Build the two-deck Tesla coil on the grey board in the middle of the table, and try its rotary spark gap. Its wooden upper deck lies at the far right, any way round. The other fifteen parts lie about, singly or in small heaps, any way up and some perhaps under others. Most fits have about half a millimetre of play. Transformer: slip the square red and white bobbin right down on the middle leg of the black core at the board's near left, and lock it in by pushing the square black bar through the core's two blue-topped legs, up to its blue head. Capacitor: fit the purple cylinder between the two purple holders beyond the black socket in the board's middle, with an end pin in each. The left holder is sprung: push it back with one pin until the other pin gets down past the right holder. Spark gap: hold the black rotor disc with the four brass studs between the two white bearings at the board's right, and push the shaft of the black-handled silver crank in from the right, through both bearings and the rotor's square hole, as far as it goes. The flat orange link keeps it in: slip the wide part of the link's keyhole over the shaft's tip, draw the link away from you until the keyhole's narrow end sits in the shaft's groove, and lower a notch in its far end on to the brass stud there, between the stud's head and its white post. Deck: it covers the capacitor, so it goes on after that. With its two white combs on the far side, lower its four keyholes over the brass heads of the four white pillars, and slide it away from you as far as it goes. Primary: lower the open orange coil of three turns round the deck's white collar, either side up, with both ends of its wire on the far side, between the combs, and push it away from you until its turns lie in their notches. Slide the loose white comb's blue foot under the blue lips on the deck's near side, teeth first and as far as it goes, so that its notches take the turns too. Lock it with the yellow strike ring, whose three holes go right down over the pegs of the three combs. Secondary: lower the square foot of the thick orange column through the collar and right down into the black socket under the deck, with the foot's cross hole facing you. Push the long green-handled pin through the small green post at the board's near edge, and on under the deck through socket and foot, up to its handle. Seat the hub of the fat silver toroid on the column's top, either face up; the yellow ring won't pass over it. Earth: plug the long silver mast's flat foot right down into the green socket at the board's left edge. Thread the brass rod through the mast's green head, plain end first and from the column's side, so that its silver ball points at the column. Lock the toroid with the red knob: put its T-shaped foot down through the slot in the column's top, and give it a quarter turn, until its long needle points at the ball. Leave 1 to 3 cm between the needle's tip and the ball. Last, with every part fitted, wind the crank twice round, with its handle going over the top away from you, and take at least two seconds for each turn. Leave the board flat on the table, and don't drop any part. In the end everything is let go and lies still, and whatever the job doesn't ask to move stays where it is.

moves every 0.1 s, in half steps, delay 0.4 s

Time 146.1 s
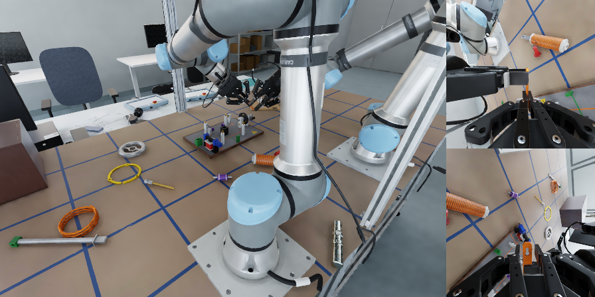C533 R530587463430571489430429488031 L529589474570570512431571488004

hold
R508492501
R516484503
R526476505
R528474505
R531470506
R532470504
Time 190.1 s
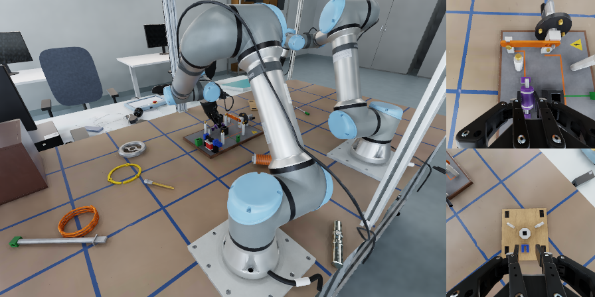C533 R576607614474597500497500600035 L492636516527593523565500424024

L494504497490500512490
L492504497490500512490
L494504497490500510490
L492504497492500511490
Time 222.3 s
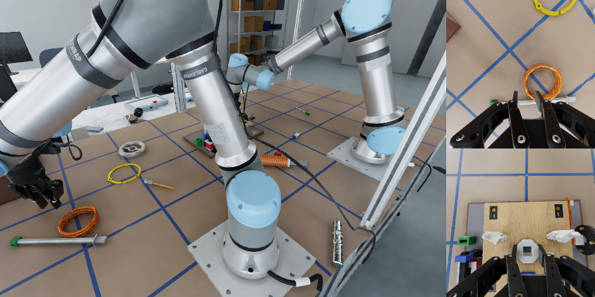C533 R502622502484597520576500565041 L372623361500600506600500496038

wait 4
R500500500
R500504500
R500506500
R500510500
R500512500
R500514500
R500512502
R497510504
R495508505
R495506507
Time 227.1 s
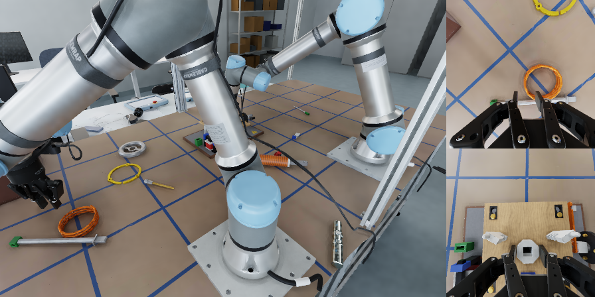C533 R500623505484597520576499565048 L372623361500600506600500496038

R505464493
R505468495
R505464493
R505460493
R505454493
R505452493
R505454493
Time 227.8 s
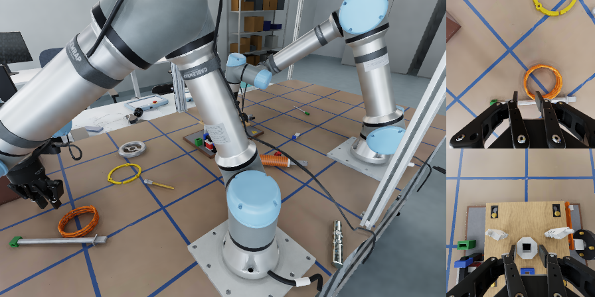C533 R501620504484597520576499565048 L372623361500600506600500496038

R503466494
R500476498
R500486500
R498490500
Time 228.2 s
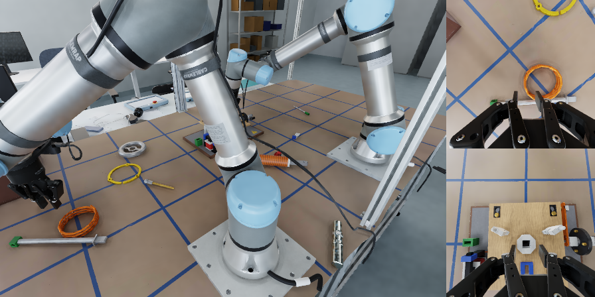C533 R502616503484597520576499565048 L372623361500600506600500496038

R498494502
R498494502
R498496502
hold
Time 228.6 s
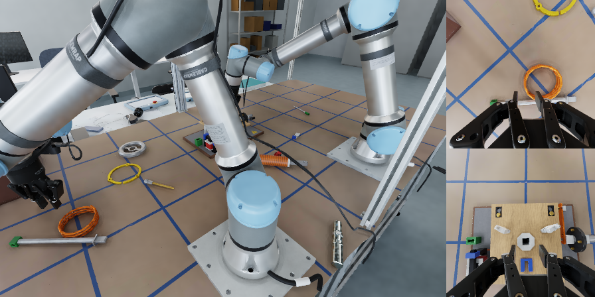C533 R502613503484597520576499565048 L372623361500600506600500496038

hold
hold
hold
hold
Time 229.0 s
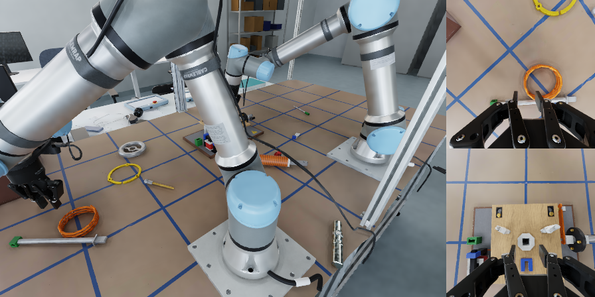C533 R502613503484597520576499565048 L372623361500600506600500496038

R511500498498496498500
R538500493497486493500
R578500484494472487500
R621502473489456480500
R655502461486442475500
R676504451483434472500
R679506445482432474500
R663508444482438478500
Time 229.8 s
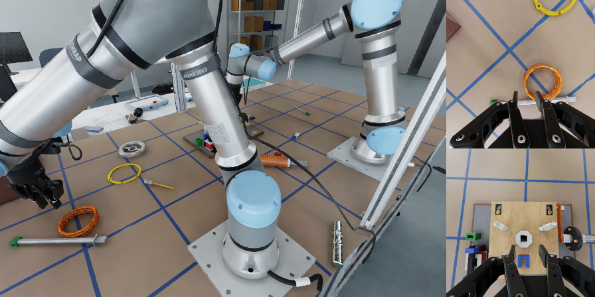C533 R507612502485597518571498570048 L372623361500600506600500496038

R629508452485452483500
R587508467490468490500
R553506479493482493500
R528506489496490497500
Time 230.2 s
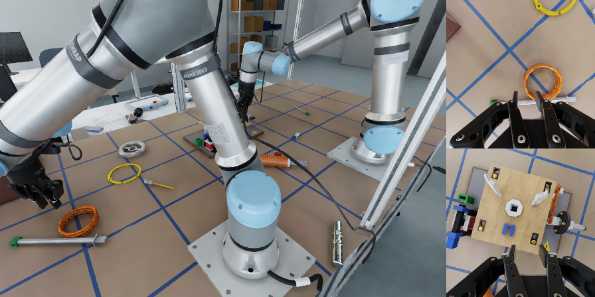C533 R528612496493599509550496587048 L372623361500600506600500496038

R513504494
R507504497
R505504497
R502502498
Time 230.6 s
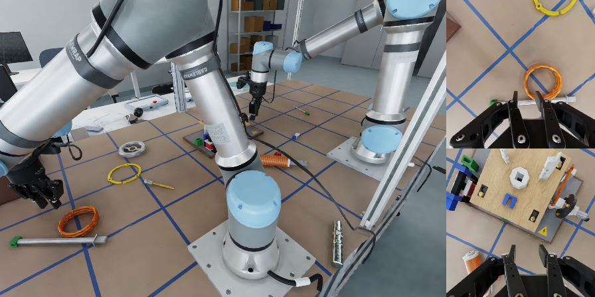C533 R538613492496600504538498593048 L372623361500600506600500496038

hold
hold
hold
R500500502
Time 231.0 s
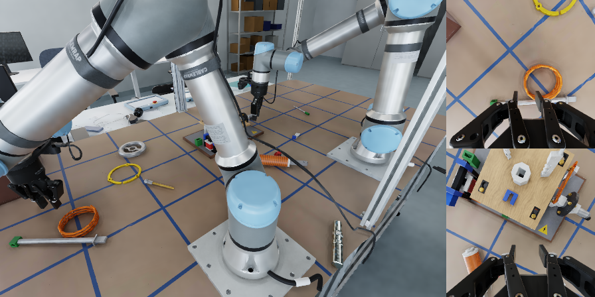C533 R539613492496600503537498593048 L372623361500600506600500496038

R505502505498498498500
R510504510498494498500
R519508518496490497500
R528512523494484497500
R539516530493480495500
R548520535491476494500
R556522541489472496500
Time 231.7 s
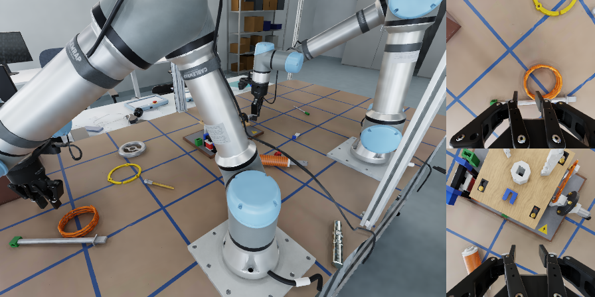C533 R539613493497600503535499594048 L372623361500600506600500496038

R563524544487468496500
R571526545484464497500
R577528547482462499500
R583528548480458500500
